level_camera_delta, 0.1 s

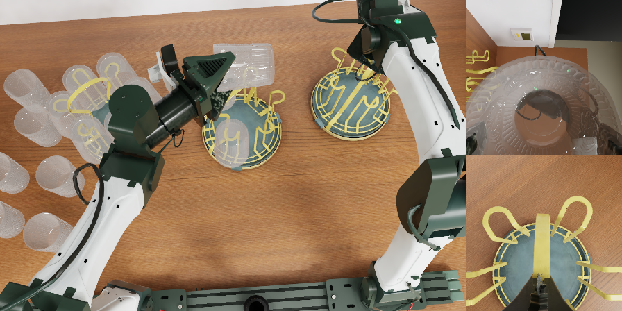R 289 689 464, 35 83 43, 78 -1 -62, 4. L -19 567 352, 77 0 63, 0 -100 0, 77. Camera 903, -2 94 34, 100 2 0

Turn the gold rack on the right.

R508499500503530498496 L500500500500500500459
